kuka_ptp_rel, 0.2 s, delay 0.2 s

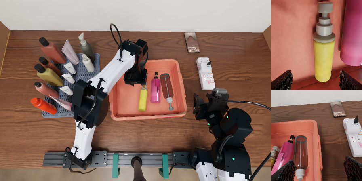R joints -7 26 29 -27 -12 0, 247 -245 243, 90 8 -42, 6 -100 -6, 58. L joints -31 128 113 -78 16 -20, 348 6 112, -17 -22 -96, -14 -96 24, 55. Camera 53 30 802, 36 -1 -93, 1 -100 2

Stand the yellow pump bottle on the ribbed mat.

R: GRIP(58.4)
L: PTP_REL {A1 0.08, A2 0.12, A3 0.24, A4 -0.17, A5 0.22, A6 -0.12}
L: GRIP(53.8)
